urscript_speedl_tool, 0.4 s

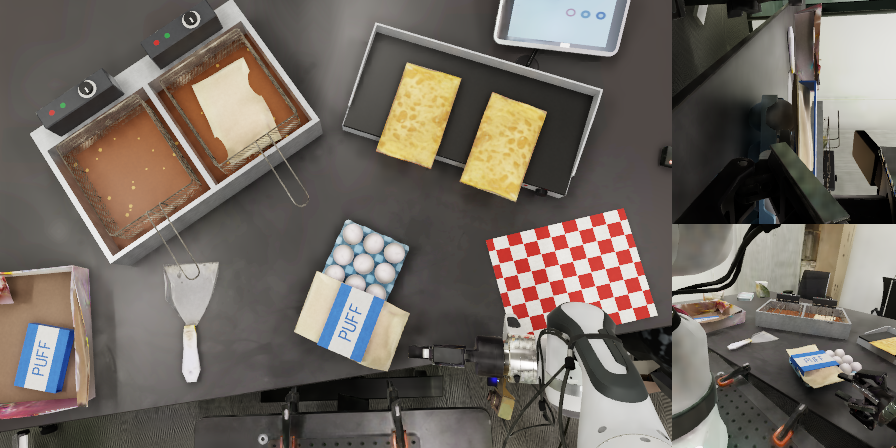R 106 986 -116, -99 16 4, -16 -99 6, 50. Camera 1072, -5 99 13, 100 5 0

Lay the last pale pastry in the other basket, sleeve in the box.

speedl(in_tool([0.001, -0.001, 0.002, 0.00, 0.01, -0.01]), a=5)
rq_move(109)
